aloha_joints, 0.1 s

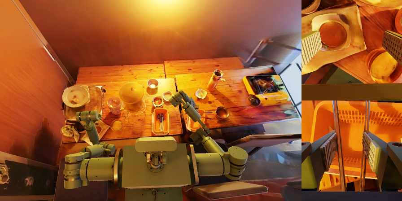R joints 148 -104 52 54 3 -130 -50, 454 -384 89, -10 -49 -87, -98 18 1, 35. L joints -111 -101 100 -135 18 141 -38, 387 443 142, 27 2 -96, 63 -76 16, 85. Camera -119 22 1366, 49 -1 -87, -4 -100 -1
[-1.940, -1.771, 1.752, -2.350, 0.314, 2.467, -0.670, 1.00, 2.581, -1.808, 0.901, 0.950, 0.059, -2.263, -0.876, 0.42]

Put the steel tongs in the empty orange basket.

[-1.940, -1.771, 1.752, -2.350, 0.314, 2.467, -0.670, 1.00, 2.560, -1.805, 0.895, 0.948, 0.054, -2.244, -0.870, 0.35]
